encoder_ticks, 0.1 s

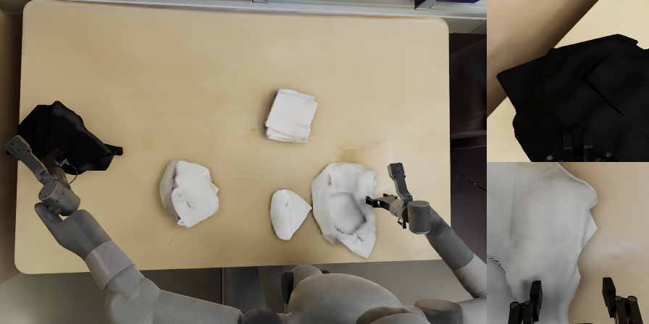R joints -2 62 -25 -122 119 55 -67, 288 -264 60, 16 3 -99, 14 -99 -1, 57. L joints -70 71 91 -33 -105 34 1, 435 805 170, 48 42 -77, 67 -74 1, 9. Camera 375 357 1403, 3 -11 -99, 0 -99 11
2030,2751,1767,655,3398,2673,1288,57,1251,2854,3088,1675,850,2435,2057,9

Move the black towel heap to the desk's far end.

2035,2751,1765,656,3400,2673,1282,56,1266,2838,3089,1712,846,2434,2044,48
